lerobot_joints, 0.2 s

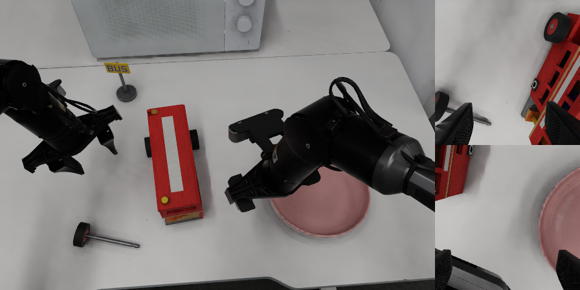R joints 31 83 -56 2 57 10, 243 -149 158, 12 14 -98, 36 -93 -9, 89. L joints -24 102 -75 -10 60 -43, 330 139 155, 7 -20 -98, 43 -88 21, 60. Camera 0 -54 693, 53 -4 -85, -7 -100 0
{"right_j1.pos": 31.1, "right_j2.pos": 82.5, "right_j3.pos": -56.2, "right_j4.pos": 2.2, "right_j5.pos": 56.5, "right_j6.pos": 10.3, "right_grip.pos": 89, "left_j1.pos": -24.0, "left_j2.pos": 101.7, "left_j3.pos": -74.9, "left_j4.pos": -10.3, "left_j5.pos": 59.7, "left_j6.pos": -43.0, "left_grip.pos": 60}

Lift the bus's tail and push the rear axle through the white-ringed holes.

{"right_j1.pos": 43.4, "right_j2.pos": 88.9, "right_j3.pos": -61.8, "right_j4.pos": -14.0, "right_j5.pos": 54.6, "right_j6.pos": 37.8, "right_grip.pos": 90, "left_j1.pos": -17.5, "left_j2.pos": 96.5, "left_j3.pos": -64.9, "left_j4.pos": -20.9, "left_j5.pos": 56.4, "left_j6.pos": -37.7, "left_grip.pos": 60}
